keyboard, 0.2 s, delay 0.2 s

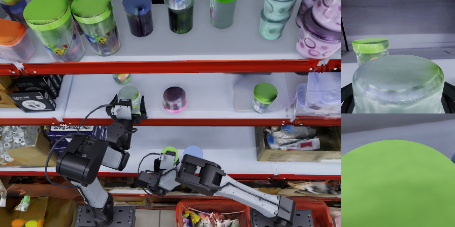R -77 1277 542, 19 44 88, 97 2 -23, 68. L -211 947 650, 9 -10 99, 100 0 -9, 98. Camera 1339, -5 85 52, 100 6 0

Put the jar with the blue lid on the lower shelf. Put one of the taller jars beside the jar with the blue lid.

R> x6
